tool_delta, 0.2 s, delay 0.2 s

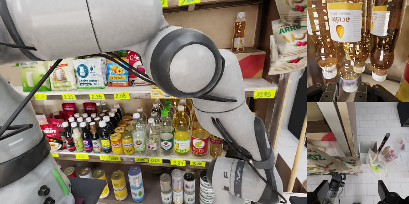R 451 -59 482, 9 88 46, 98 1 -21, 88. L 349 417 622, 51 -26 82, -85 -1 53, 30. Camera 556, -3 37 93, 100 8 0

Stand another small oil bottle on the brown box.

L430510440510500497471
